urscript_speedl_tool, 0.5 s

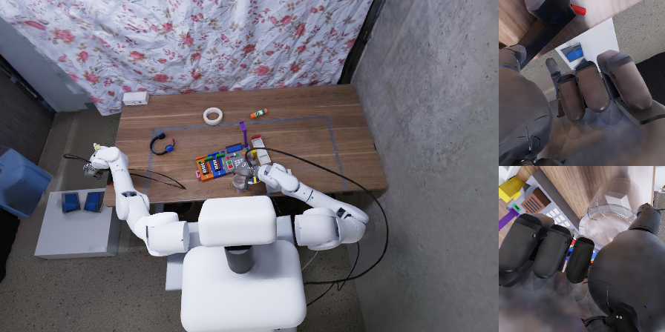R -51 1225 572, -2 100 2, 52 3 -86, 80, tips -55 -111 238, -59 -207 243, -20 -140 138, -1 -142 133, 16 -149 128. L -762 1260 659, 28 96 9, -90 29 -33, 28, tips -84 143 213, -83 183 217, -43 152 124, -25 150 119, -8 162 112. Camera 1305, -1 88 47, 100 1 0

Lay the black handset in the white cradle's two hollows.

speedl(in_tool([0.001, -0.001, 0.001, 0.00, 0.00, -0.01]), a=5) # right
rq_move(0) # right
set_thumb([-0.004, 0.013, -0.003]) # right
set_index([-0.004, -0.008, -0.001]) # right
set_middle([0.000, 0.000, 0.000]) # right
set_ring([0.000, 0.000, 0.000]) # right
set_little([0.000, 0.000, 0.000]) # right
speedl(in_tool([0.000, 0.000, 0.000, 0.00, 0.00, 0.00]), a=5) # left
rq_move(174) # left
set_thumb([0.000, 0.000, 0.000]) # left
set_index([0.000, 0.000, 0.000]) # left
set_middle([0.000, 0.000, 0.000]) # left
set_ring([0.000, 0.000, 0.000]) # left
set_little([0.000, 0.000, 0.000]) # left
